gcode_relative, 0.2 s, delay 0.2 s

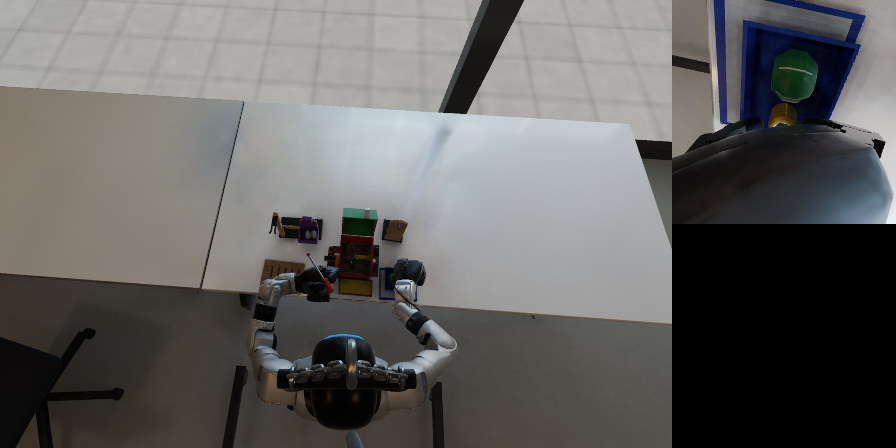R 317 -222 32, -3 -20 -98, 99 16 -6, 33, tips -30 60 135, -29 97 126, -56 38 53. L 236 42 257, -29 -37 88, 54 -82 -17, 16, tips 28 71 127, 28 94 123, 58 42 50. Camera 26 15 1137, 40 1 -92, 3 -100 0

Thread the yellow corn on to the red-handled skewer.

T1 G91 G1 X-0.1 Y-0.5 Z0.1 A-0.2 B0.0 C0.0 S0.0
T1 M100 (thumb) 0.4 4.7 -0.9
T1 M100 (index) 0.6 -2.0 -0.5
T2 G91 G1 X0.0 Y0.0 Z0.0 A0.0 B0.0 C0.0 S0.0
